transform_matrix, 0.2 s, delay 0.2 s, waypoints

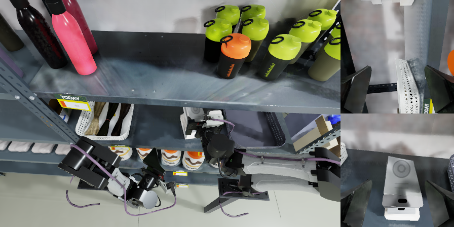R 222 -98 213, 98 19 2, 19 -98 -4, 86. L 99 82 73, 89 -45 -8, -6 4 -100, 87. Camera -177 1 820, 56 3 -83, 6 -100 0
right matrix: -0.012 0.191 0.982 0.222 -0.042 -0.981 0.190 -0.098 0.999 -0.039 0.020 0.213; gripper: 0.086
left matrix: -0.448 -0.065 0.892 0.099 -0.894 0.042 -0.446 0.082 -0.008 -0.997 -0.077 0.073; gripper: 0.087

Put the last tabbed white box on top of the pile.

right matrix: -0.008 0.173 0.985 0.206 0.004 -0.985 0.173 -0.111 1.000 0.005 0.007 0.210; gripper: 0.087
left matrix: -0.448 -0.065 0.891 0.099 -0.894 0.039 -0.447 0.081 -0.006 -0.997 -0.076 0.073
